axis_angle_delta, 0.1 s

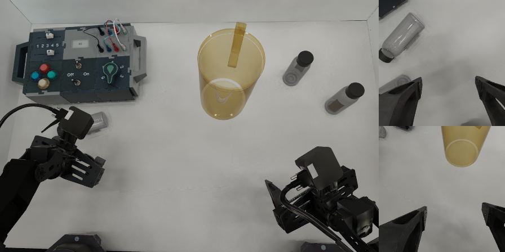R 220 -164 266, 53 37 -76, 52 -85 -4, 67. L 265 265 184, 28 -4 -96, -44 -90 -9, 67. Camera 165 -3 835, 26 5 -96, 2 -100 -4

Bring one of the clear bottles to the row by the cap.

left position: 0.8 7.6 -0.1; rotation: 0.47 0.83 -0.29 8.5
